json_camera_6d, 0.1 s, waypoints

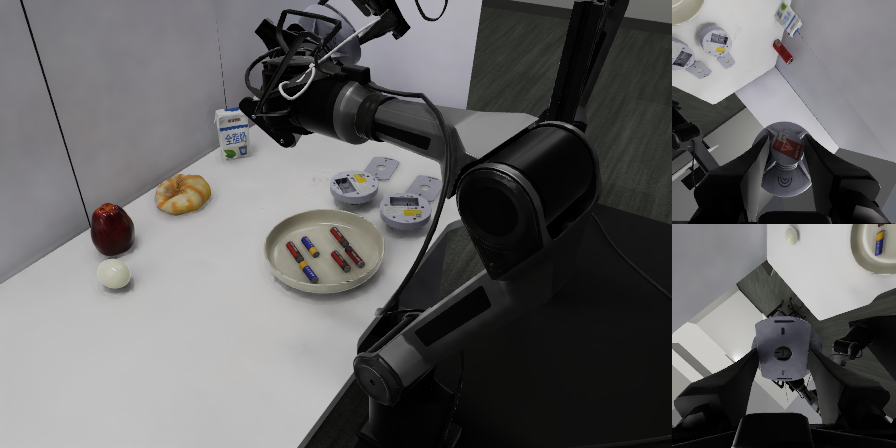R 2 -269 766, -64 72 -26, 67 69 26, 60. L -30 -219 744, 6 -43 90, -75 -61 -24, 41. Camera 651, -1 -80 -60
{"right": {"position": [0.002, -0.269, 0.766], "rotation": [-0.372, 0.008, 0.928, 0.675, 0.689, 0.265], "gripper": 0.060}, "left": {"position": [-0.030, -0.219, 0.744], "rotation": [-0.654, 0.665, 0.361, -0.754, -0.610, -0.242], "gripper": 0.041}}

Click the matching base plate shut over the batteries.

{"right": {"position": [0.009, -0.271, 0.763], "rotation": [-0.383, 0.005, 0.924, 0.674, 0.686, 0.276], "gripper": 0.044}, "left": {"position": [-0.033, -0.219, 0.744], "rotation": [-0.660, 0.661, 0.358, -0.749, -0.616, -0.244], "gripper": 0.020}}
